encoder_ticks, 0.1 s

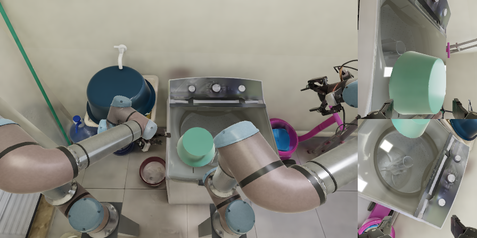R joints 25 -94 84 -77 -60 -6, 428 -591 1309, 43 25 -87, 75 43 50, 88. L joints 55 -85 118 8 131 -57, 350 7 1064, 9 -86 -50, 0 -50 87, 88. Camera -92 -37 1941, 54 -2 -84, 1 -100 3
2332,981,3008,1175,1365,1985,88,2676,1077,3386,2142,3534,1403,88

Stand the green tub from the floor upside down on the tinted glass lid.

done
